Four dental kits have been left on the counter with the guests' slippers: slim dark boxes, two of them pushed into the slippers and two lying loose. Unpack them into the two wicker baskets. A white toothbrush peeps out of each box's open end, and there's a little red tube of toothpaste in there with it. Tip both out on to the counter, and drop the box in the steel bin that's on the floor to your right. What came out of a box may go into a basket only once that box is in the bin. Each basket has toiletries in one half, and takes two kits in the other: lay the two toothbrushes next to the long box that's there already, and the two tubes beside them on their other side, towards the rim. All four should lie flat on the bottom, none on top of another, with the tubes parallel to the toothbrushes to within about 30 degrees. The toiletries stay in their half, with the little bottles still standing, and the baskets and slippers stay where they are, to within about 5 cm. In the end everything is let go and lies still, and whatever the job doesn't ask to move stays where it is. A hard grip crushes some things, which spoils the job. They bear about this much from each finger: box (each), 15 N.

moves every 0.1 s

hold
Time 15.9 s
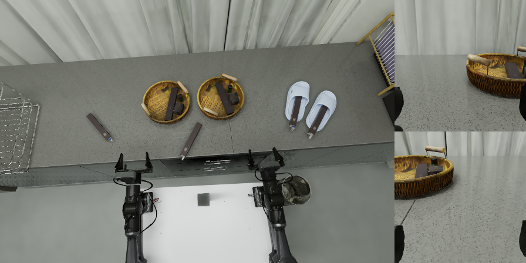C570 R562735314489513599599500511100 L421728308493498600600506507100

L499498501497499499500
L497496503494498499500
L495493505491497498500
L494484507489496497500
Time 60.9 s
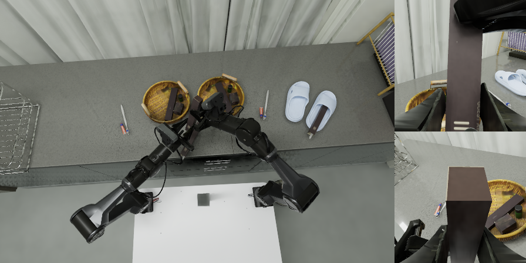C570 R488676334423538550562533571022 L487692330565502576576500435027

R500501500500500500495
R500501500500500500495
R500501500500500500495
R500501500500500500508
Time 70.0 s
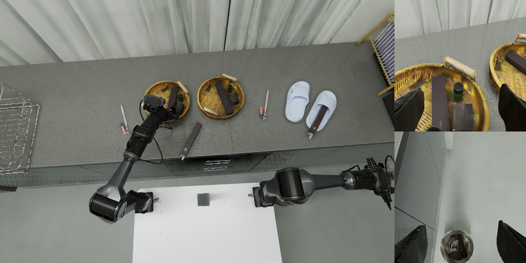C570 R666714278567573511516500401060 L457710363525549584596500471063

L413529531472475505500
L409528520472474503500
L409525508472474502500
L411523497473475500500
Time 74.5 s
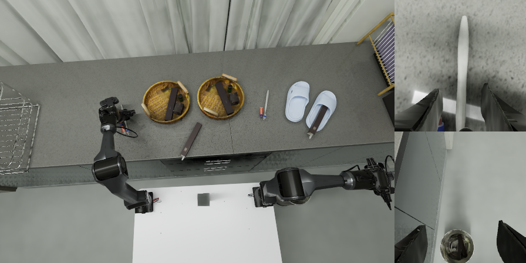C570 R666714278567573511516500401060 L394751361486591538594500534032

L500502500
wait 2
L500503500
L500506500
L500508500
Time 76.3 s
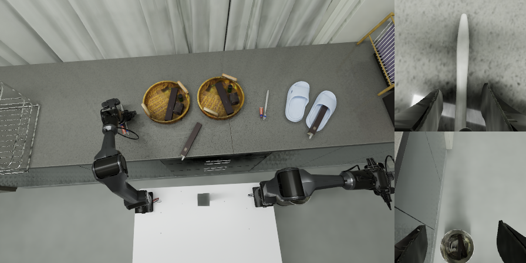C570 R666714278567573511516500401060 L393755362485590540594500534025

L500501499499500500473
L501501499499500500487
hold
hold
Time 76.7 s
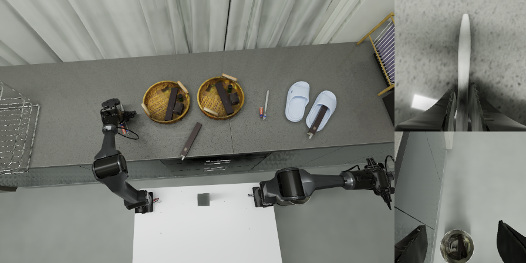C570 R666714278567573511516500401060 L393755362485590540594500534009

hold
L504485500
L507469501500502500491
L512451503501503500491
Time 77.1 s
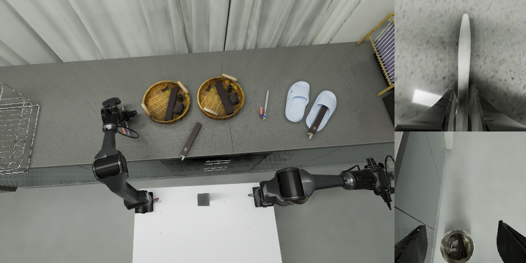C570 R666714278567573511516500401060 L395752361486592537594501533009

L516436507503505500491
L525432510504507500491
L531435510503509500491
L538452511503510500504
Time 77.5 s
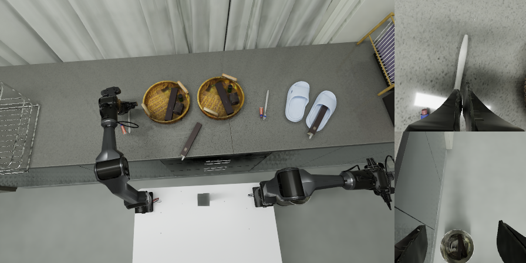C570 R666714278567573511516500401060 L402734365488591539596501527000

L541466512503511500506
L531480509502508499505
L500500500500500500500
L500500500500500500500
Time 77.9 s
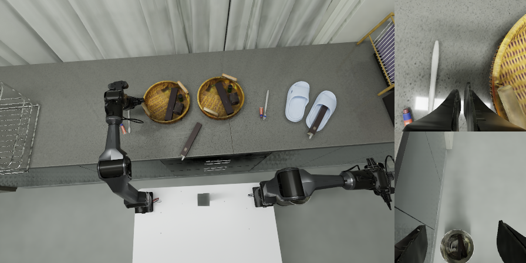C570 R666714278567573511516500401060 L410729367491592539598501519002

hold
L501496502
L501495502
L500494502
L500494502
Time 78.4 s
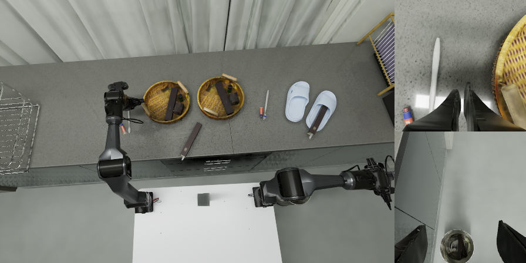C570 R666714278567573511516500401060 L410730367491592538598501520002

L494506501502501500530
L488518500503501500530
L482530498503502500517
L478533497503502500500
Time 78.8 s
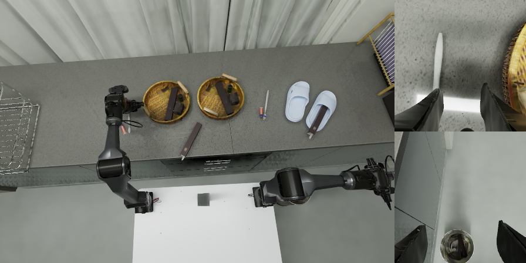C570 R666714278567573511516500401060 L407738366492592538598502518031

L484520499503502499500
L486516500504502499500
L488516500504502499500
L488519500503502500500
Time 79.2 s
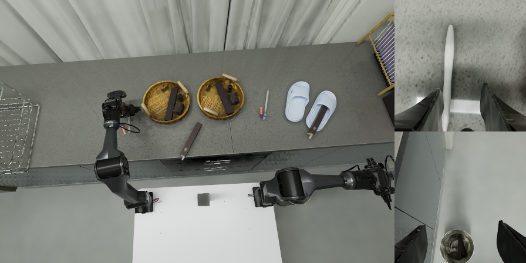C570 R666714278567573511516500401060 L403745365493592539599501516031

L491513500503501500500
L493511501
L496512501
L497512502
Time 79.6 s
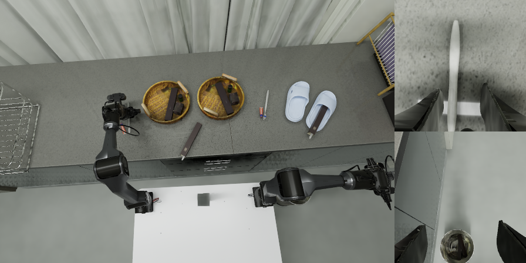C570 R666714278567573511516500401060 L402749364493591540599501515031

L497512502
L497511502
L497510501
L497510501
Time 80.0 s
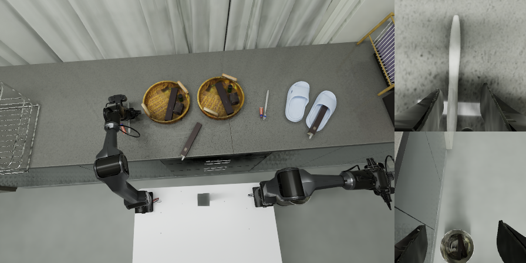C570 R666714278567573511516500401060 L401752364493591540599501515031

L497508501
L498506501
L498503501
L498501501
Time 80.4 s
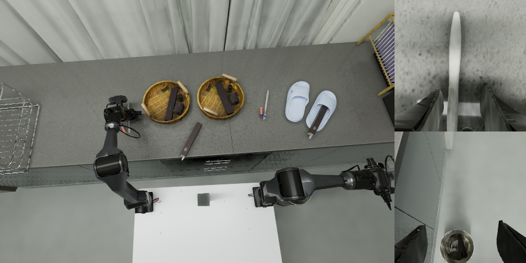C570 R666714278567573511516500401060 L401754364493591540599501515031

L498501501
L498501501
hold
hold
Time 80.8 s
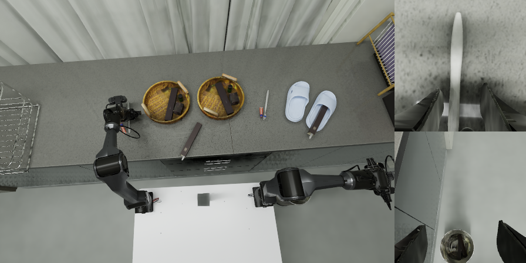C570 R666714278567573511516500401060 L401754364493591541599500515031

hold
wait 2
L498501500
L497502500
L495503499
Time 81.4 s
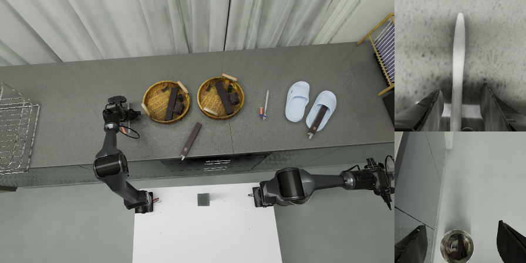C570 R666714278567573511516500401060 L400754364493591542599500515031

L495503499
L496502500
L498501500
hold
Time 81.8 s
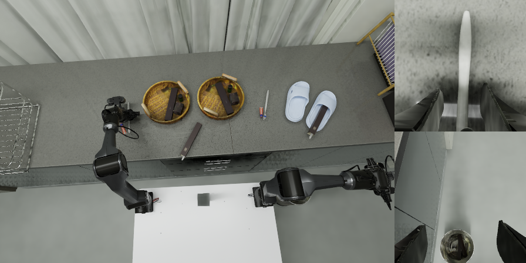C570 R666714278567573511516500401060 L399755364493591541599500515031

hold
hold
L500500500500500500474
L500500500500500500474
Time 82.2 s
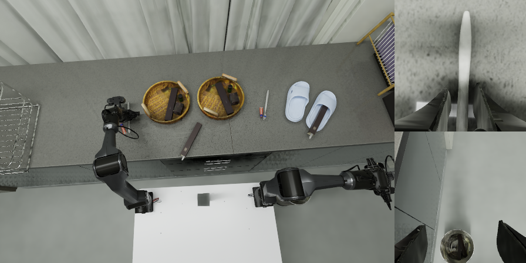C570 R666714278567573511516500401060 L399755364493591541599500515014

L500500500500500500487
hold
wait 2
L500483500
L500466499
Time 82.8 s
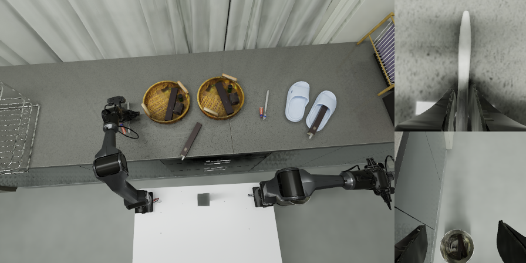C570 R666714278567573511516500401060 L399754364494591541599500515009

L501446499
L501431498
L512431501501502500491
L523437503501504501491
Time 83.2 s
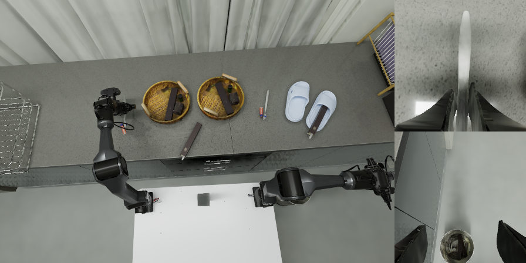C570 R666714278567573511516500401060 L400736366495591542599499514009

L533458505500506501491
L542474508500507501491
L531487505500505501491
L531493507501505501491
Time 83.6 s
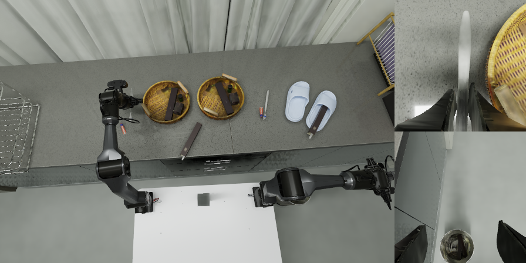C570 R666714278567573511516500401060 L412727369499590543600499507009

L533496509501505501491
L527496509501504501491
L530495510501505501491
L533495511501505501491
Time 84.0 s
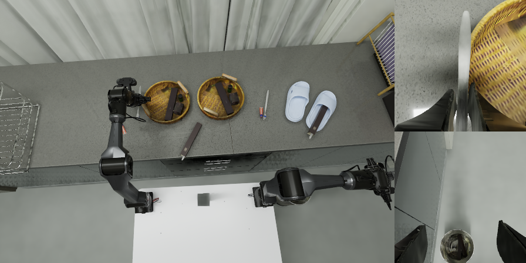C570 R666714278567573511516500401060 L421728372501590543600498501009

L527495509501504501491
L530495509501505501491
L533494510501505502491
L527493508501504502491
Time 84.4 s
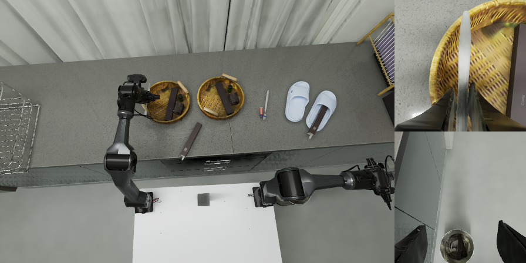C570 R666714278567573511516500401060 L432728376504590543600498494009

L530493508501505502491
L533493509502505501491
L526493507502504501491
L524500506501504501491
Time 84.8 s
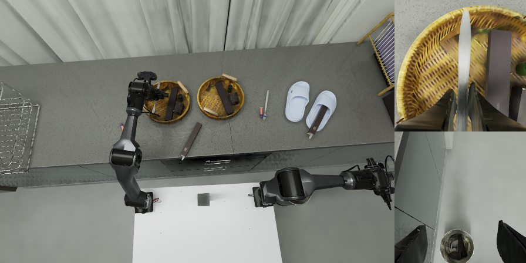C570 R666714278567573511516500401060 L441729379507590543599498489009

L520505506501503502491
L520506506501503502491
L515502505502502501491
L508500505
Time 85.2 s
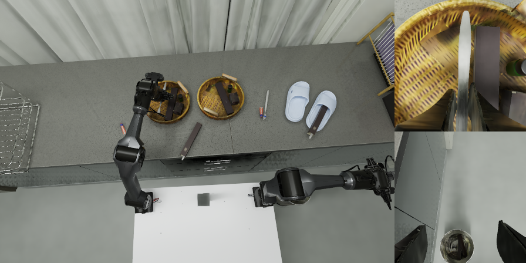C570 R666714278567573511516500401060 L447734381508591541599498485009

L503500504503500501491
L502502503
L502505501
L502504500500500502491
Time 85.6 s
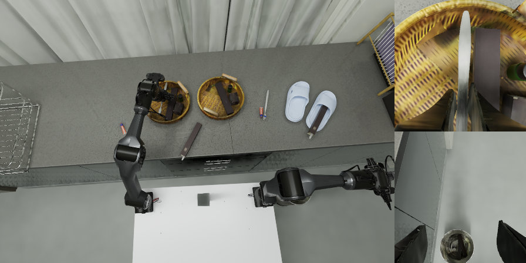C570 R666714278567573511516500401060 L447736382508591541599498485009

L501503500
L501502500
L501502500
hold
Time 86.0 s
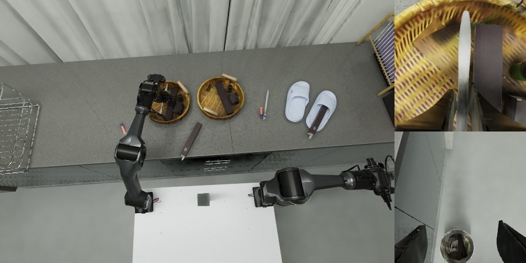C570 R666714278567573511516500401060 L448739382508591540599498485009

L501497500
L500494500
L500493500
L500493499
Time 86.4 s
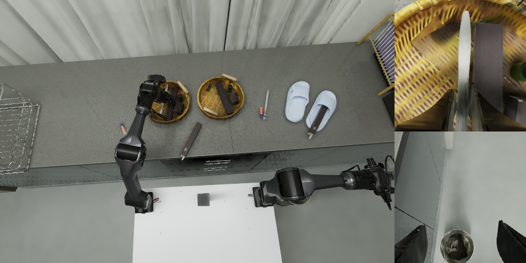C570 R666714278567573511516500401060 L448740382507591540599499485009

L500493499
L500494499
L500494500
L500494500
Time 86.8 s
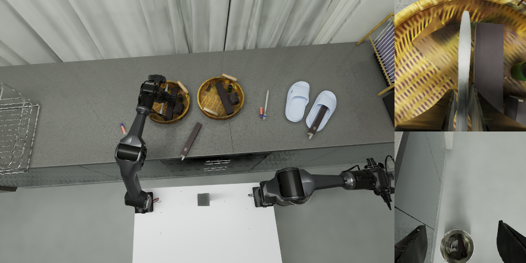C570 R666714278567573511516500401060 L448740382506591541599500485009

L500495500
L500496500
L500498500
hold
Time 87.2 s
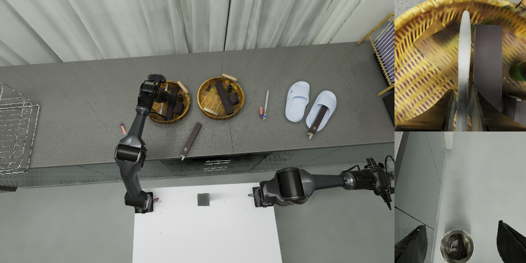C570 R666714278567573511516500401060 L448739382506591541599500485009

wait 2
L499512501
L498521501500498500491
L498526501
L498519501
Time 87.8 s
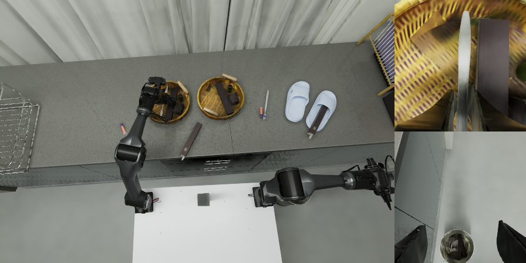C570 R666714278567573511516500401060 L447744382506591542599500486009

L499516502
L500516502
L500517501
L499517501
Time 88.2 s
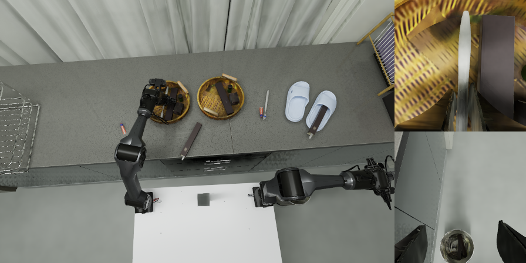C570 R666714278567573511516500401060 L447747382506590543599500487009

L499516501
L500517501
L500517501
L499517500
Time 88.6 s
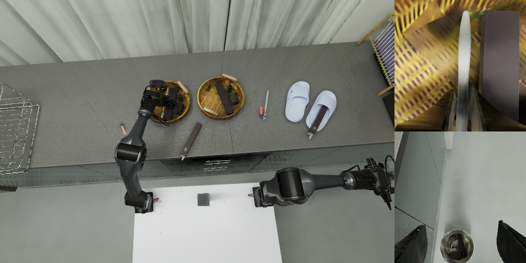C570 R666714278567573511516500401060 L447750382506590543599500487009

L499514500
L500511500
L500509500
L499508500
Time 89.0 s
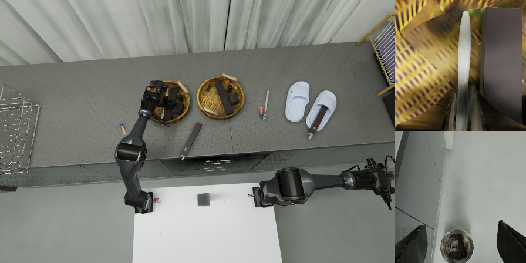C570 R666714278567573511516500401060 L447751382506590543599500487009

L499508500
L499508500
L500507500
L500505500
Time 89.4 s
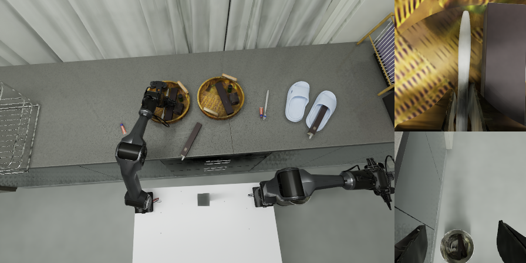C570 R666714278567573511516500401060 L447752382506591542599500487009

L500502500
hold
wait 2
L500500500500500500514
L500500500500499500508
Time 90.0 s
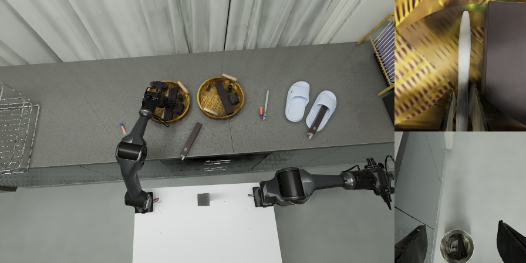C570 R666714278567573511516500401060 L447753382505591542599500487015

L500500500500500500505
hold
hold
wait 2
L499483498
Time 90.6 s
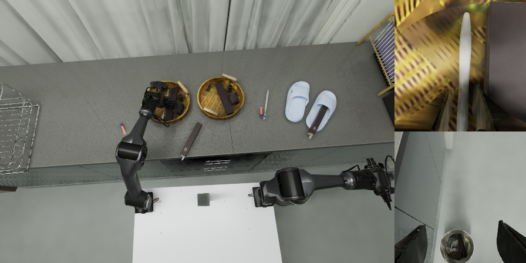C570 R666714278567573511516500401060 L447753382505591542599500487017

L498466497500499500500
L491448493501497499500
L485434490502495499500
L474435483502493499500
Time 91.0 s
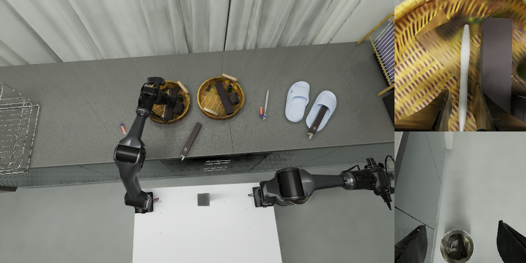C570 R666714278567573511516500401060 L446739380505591542599500489017

L465442478501490499500
L458461476500488499500
L457477476499487499500
L469489482498490499500
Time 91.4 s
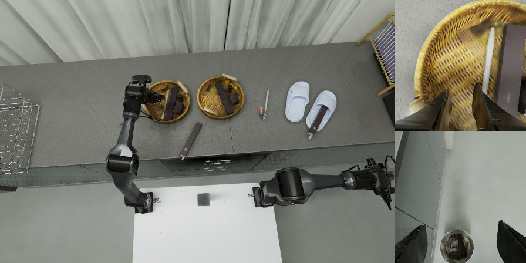C570 R666714278567573511516500401060 L434726374501590544600499500017

L469498481497490500500
L465502479496489500500
L472502482497491500500
L468501482497490500500
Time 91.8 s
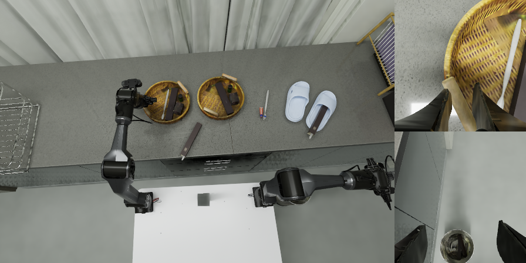C570 R666714278567573511516500401060 L426726368497591542600499509017

L465501480497489500500
L472502483497491500500
L469503482497490500500
L465504479496489500500
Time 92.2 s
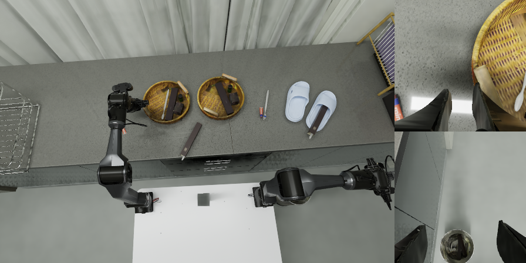C570 R666714278567573511516500401060 L417725362493591540598499519017

L472504482496491500500
L469505481496490500500
L465506479496489500500
L473506482496492499500
